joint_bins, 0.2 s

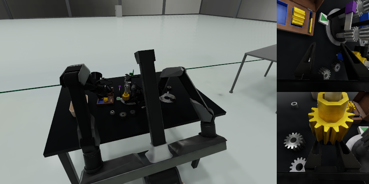R joints 47 114 -54 -51 21 -31, 323 80 77, 26 92 -30, 96 -26 2, 22. L joints -17 79 -46 -11 -14 -26, 372 190 124, 55 -49 -68, -5 -83 56, 47. Camera -512 246 680, 81 -25 -53, -29 -96 0

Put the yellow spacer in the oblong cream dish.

128 128 128 128 128 128 0 130 124 143 109 117 149 124
